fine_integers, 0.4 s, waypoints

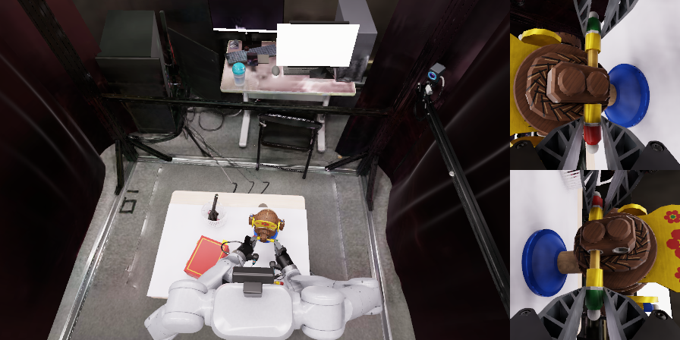R 355 -89 147, 90 37 -22, 25 -4 97, 16. L 372 11 148, 75 -46 -47, -50 7 -86, 17. Camera -105 -16 1518, 54 3 -84, 4 -100 -1
35463,-8921,14738,12589,16308,14271,1571,37226,1106,14847,-13722,19565,-13150,1658

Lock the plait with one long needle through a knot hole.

35523,-8160,14811,12670,16261,14364,0,37212,1105,14874,-13716,19554,-13132,0
